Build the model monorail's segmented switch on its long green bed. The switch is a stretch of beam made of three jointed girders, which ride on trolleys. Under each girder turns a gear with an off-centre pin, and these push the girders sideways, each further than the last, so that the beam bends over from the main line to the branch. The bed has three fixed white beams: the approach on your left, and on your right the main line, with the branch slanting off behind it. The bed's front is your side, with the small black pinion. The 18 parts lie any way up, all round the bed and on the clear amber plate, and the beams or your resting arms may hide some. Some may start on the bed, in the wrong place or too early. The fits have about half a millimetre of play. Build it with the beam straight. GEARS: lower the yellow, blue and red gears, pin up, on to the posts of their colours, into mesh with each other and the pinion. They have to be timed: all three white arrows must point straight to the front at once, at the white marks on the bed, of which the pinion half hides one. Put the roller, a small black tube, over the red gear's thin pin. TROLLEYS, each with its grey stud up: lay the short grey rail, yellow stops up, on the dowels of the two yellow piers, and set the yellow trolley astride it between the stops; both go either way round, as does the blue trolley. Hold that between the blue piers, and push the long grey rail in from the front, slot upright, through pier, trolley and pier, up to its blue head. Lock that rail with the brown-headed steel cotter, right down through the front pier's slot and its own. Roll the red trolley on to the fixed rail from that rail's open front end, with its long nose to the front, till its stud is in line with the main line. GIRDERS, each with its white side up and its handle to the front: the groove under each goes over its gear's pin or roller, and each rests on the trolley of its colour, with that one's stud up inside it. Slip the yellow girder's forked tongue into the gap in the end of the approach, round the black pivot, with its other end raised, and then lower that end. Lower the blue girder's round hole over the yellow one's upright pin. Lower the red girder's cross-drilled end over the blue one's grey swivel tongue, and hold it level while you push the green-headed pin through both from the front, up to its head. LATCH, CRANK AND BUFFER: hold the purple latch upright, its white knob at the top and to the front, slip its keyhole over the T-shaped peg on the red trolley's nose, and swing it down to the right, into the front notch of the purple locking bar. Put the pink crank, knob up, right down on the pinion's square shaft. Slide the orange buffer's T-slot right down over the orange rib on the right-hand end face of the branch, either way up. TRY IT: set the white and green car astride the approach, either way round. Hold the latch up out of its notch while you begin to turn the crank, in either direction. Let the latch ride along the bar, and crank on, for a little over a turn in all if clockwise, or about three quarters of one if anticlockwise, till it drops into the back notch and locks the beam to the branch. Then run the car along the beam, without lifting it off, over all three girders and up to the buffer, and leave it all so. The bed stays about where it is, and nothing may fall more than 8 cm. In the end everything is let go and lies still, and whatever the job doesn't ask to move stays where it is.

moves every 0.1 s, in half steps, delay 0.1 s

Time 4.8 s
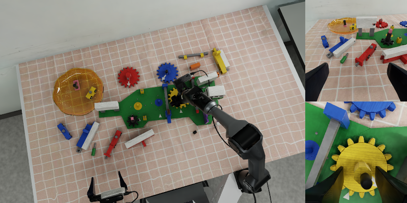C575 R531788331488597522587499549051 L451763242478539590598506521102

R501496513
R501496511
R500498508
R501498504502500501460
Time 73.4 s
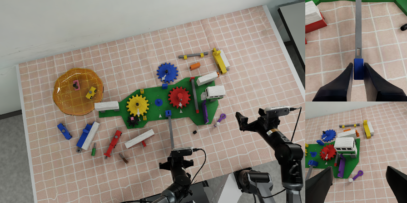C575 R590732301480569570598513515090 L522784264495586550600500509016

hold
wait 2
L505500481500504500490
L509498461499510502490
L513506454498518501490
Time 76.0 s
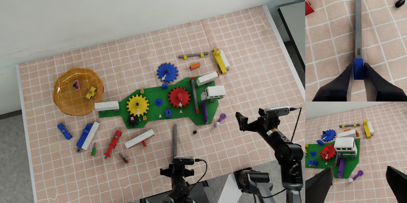C575 R590732301480569570598513515090 L525789256501587550600500497016

L494516500
L494512500
L494506500
L494504498
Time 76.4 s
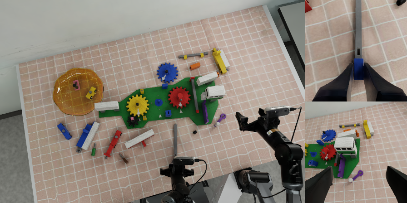C575 R590732301480569570598513515090 L525791256502587550600500497016

L494504498
L494504500
L492506500
L494504498
L494504498
L494504498
L496504499
L500500500
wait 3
R485494523500490500468 L500500500500500500526
R471490546501482498468 L500500500500500500526
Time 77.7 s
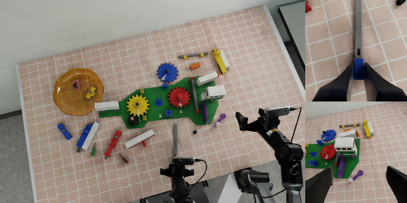C575 R590732301480569570598512516083 L525791256502587550600500496019

R451486576502472499482 L500498500501500498519
R436490599501468498500 L503496503
R421498615502464499500 L503474488
R412508625502462499500 L504450476
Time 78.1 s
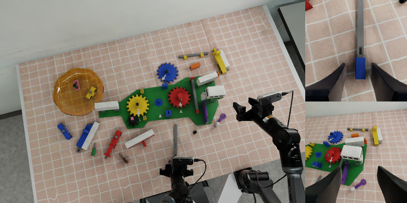C575 R583730313470569566594511531059 L524791255501587549600501497041

R406524626502462499500 L476426498500494500500
R401532620504464499500 L446416523497486503500
R397546611505466497500 L415410545493480502540
R397558605505468497500 L397408557489476501540
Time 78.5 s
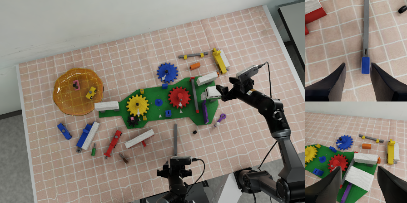C575 R567735333458570558585509551059 L519781256498588548600501502048

R397570597505470497500 L384412554488478497533
R397578590504472499500 L380416546488480492514
R396588579505474497500 L375422534492484490505
R396596571505476497500 L374424528495486486500
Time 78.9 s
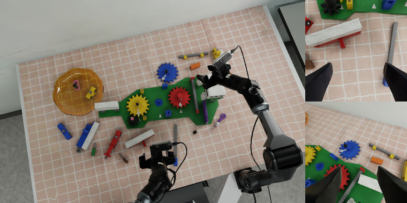C575 R548749351449570550573506568059 L496767266493592540598499518089

R401598558505478497500 L371426519502488484500
R408600550503478497500 L370428513509490484500
R419592538503482497500 L371424502518492486500
R428586528502484499500 L372426492523492490500
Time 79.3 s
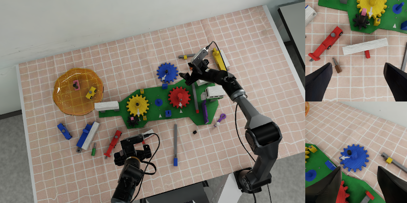C575 R534765358444570544565503576059 L476757268497591540596492526089

R442574522502488499500 L381426482530492498500
R450564516502490499500 L390426478532492503500
R462550510502492499500 L405430476533494509500
R469540508 L416432475534494513500
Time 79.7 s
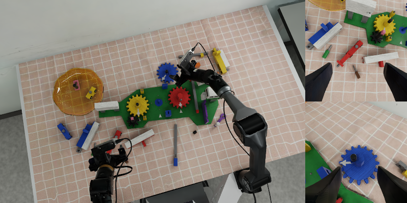C575 R524779361442571540558501582059 L453745265495584554594485532089

R482524505 L432438475531494517500
R491512504 L444444479528494518500
R497504503 L457452484522494516500
L464458486519496515500
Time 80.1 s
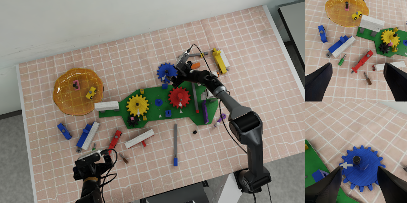C575 R522781361442571540557500582059 L443738261487576564594488533089

L479470492514498510500
L492480498509500506500
L499488502505500503500
L499488502506498502500
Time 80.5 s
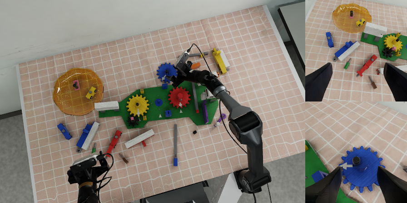C575 R521781362442571540557500582059 L440735259483572567594490534089

L499488502506498502500
L499488502
L499490502
L499494502
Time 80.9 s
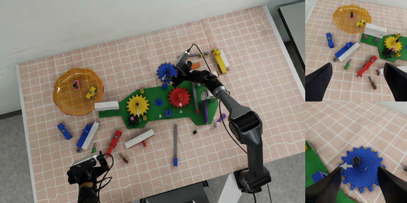C575 R521782362442571540557501582059 L440734259483571568594490534089

L501496502
hold
hold
hold
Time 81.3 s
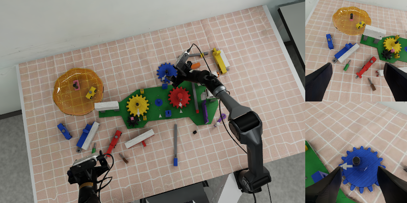C575 R521782362442571540557501582059 L440734259482570569593490534089

hold
R492510506
R484520514501500502500
R477528517
R472532513
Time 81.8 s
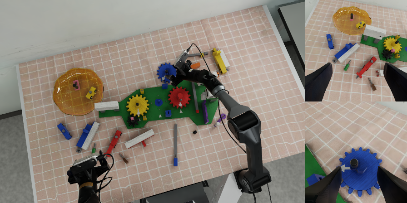C575 R520783364442570541557500582059 L440734259482571569593490534089

R475526510
R478518506
R482510504
R487508501
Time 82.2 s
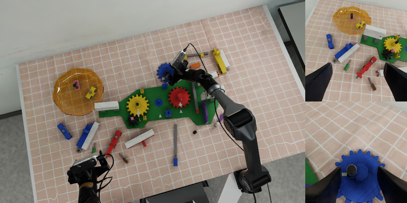C575 R517788366441570541557501582059 L440734259482571569593490534089

R492506498
R497504497
R497502497
R497500497
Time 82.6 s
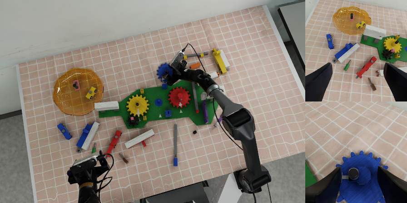C575 R516788366441570541557501582059 L440734259482571569593490534089

R497500497
R497502497
R499500498501500498460
R498500499500500500460
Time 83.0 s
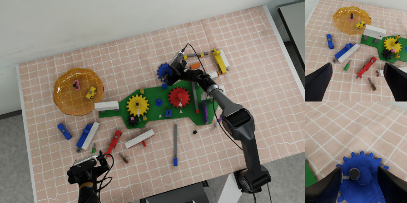C575 R516789366441570540557500582045 L440734259482571569593490534089

R500500500500500500460
R500500500500500500470
R500500500500500500470
R500500500500500500470
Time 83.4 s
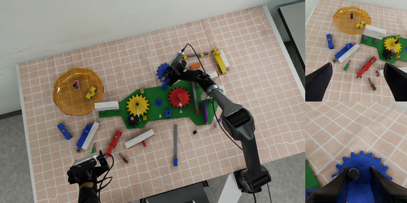C575 R516789366441570541557500582032 L440734259482571569593490534089

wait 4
R502472501
R506446502
R501404490499494498490
R494366478497488495490
R480372430497466495490
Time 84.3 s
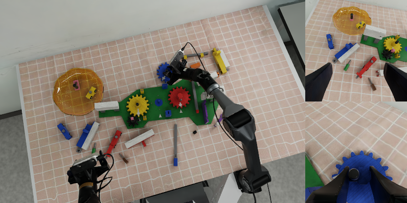C575 R516783365442572539556501583032 L440734259482571569593490534089

R467396383496446493490
R460424348498430493490
R459440331497422495490
R465444331498422501490
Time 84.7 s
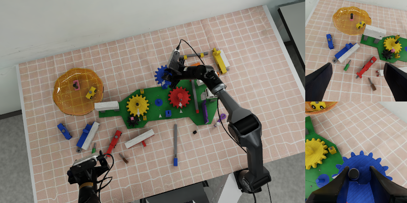C575 R512766350437574521532500595032 L440734259482571569593490534089

R472442337498424506490
R475492387501446511490
R476544435501468513490
R484574475501486511490
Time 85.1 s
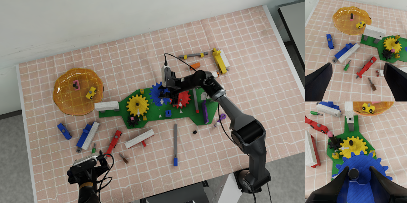C575 R507762326431572494493501600032 L440734259482571569593490534089

R489582495500496506490
R494568500
R496552501
R496526499
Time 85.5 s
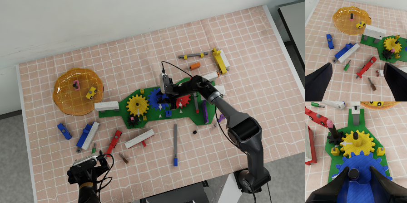C575 R506774326430571493491501600032 L440734259482571569593490534089

R497510497
R497502495
R497498495
R498500493
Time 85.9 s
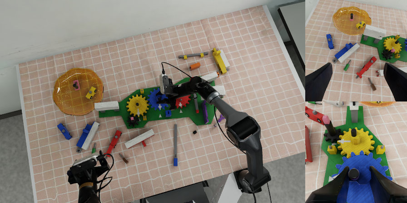C575 R506777327430571494492499600032 L440734259482571569593490534089

R498500493
R500500494
R499498496
hold
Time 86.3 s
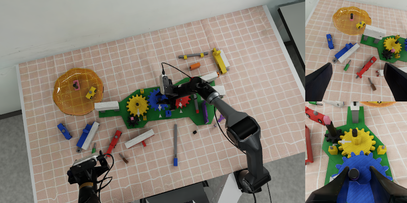C575 R506777326429570494492500600032 L440734259482571569593490534089

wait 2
R501502498
R499506498
R499508498
R498508499
R499510502
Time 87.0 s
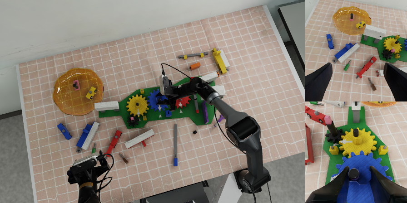C575 R505777325429570493491501600032 L440734259482571569593490534089

R499510502
R501514502
R501516502
R501514502
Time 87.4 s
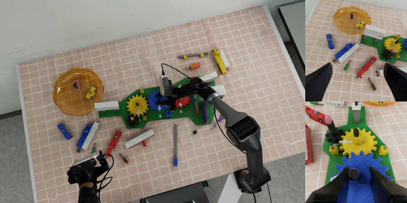C575 R505778325429570493491500600032 L440734259482571569593490534089

R501510502
R501508502
R501506502
R499506502
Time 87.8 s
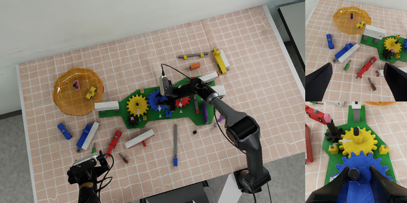C575 R505779325429570493491500600032 L440734259482571569593490534089

R499504502
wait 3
R502506501
R501512502
R503514503
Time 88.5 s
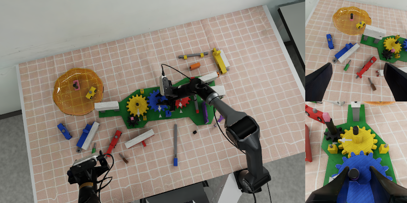C575 R505779325429570494491500600032 L440734259482571569593490534089

R501520502
R502522501
R500524500
R500528500
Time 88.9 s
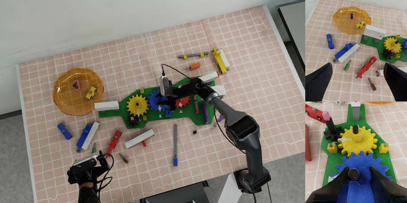C575 R506780326428570493491500600032 L440734259482571569593490534089

R500500500
R500500500
R500492500
R500490500
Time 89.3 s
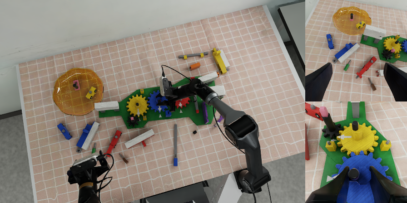C575 R506783326429570493491501600032 L440734259482571569593490534089

R498496499504498501490
R498502499
R498506499
R498510499
R498512501
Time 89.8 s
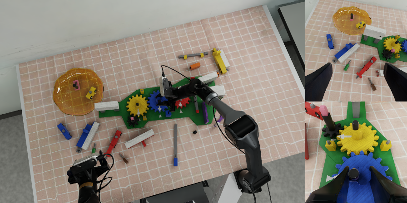C575 R506783326429570493491500600032 L440734259482571569593490534089

R498514501
R498512501
R498508501
hold
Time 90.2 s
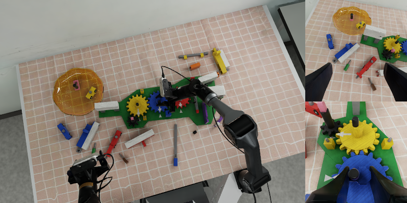C575 R506785326429570493491500600032 L440734259482571569593490534089

hold
hold
hold
hold
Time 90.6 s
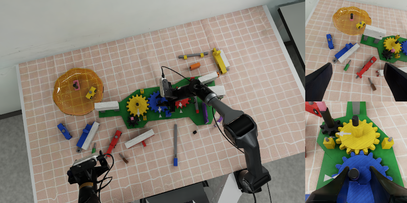C575 R506786326429570493491500600032 L440734259482571569593490534089

R499496502
R500492500502498501490
R498494499502498501518
R498494501502500501518
R499494502502500501514
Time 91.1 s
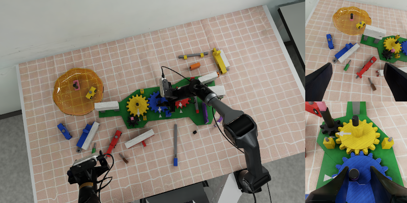C575 R506786326429570494491500600040 L440734259482571569593490534089

R500494500
R501494498
R501496498
R502496499
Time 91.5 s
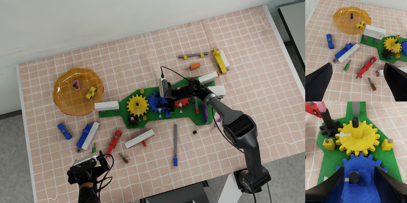C575 R505786325429570494491499600048 L440734259482571569593490534089

R502496501
R502496501
R522478502
R540460505
R557438482500492492500
R566428456498486483500
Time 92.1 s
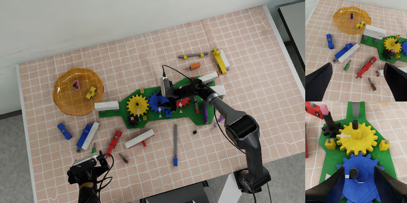C575 R509780326429570495489497599048 L440734259482571569593490534089

R572430418501478467491
R579438393502474455491
R589490387507472444495
R594540389512470439500
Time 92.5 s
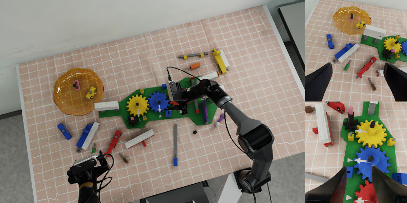C575 R521767313445583490476496597040 L440734259482571569593490534089

R601570403516468440500
R604578416520466443500
R594562436523468452500
R587550453523470461500
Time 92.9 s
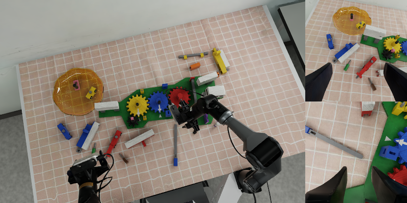C575 R536776298474596488456499590040 L440734259482571569593490534089

R573536468521474468500
R561530473519476474500
R546522481516482479500
R539518488512486485500
